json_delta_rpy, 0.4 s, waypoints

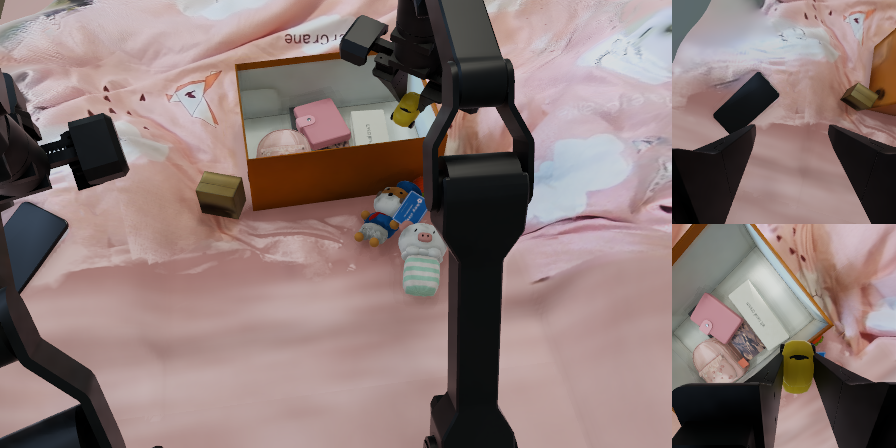R 454 -181 238, 17 -5 -98, -62 -79 -6, 21. L 319 251 290, 46 12 -88, 26 -96 0, 67. Camera -119 0 775, 58 -8 -81, -14 -99 0

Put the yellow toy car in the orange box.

{"right": {"position": {"x": 33.8, "y": 72.0, "z": -35.5}, "rotation": {"roll": -5.1, "pitch": -1.1, "yaw": 37.9}, "grip": 0.08}, "left": {"position": {"x": 0.1, "y": 0.4, "z": -0.3}, "rotation": {"roll": -0.5, "pitch": -0.2, "yaw": -0.3}}}
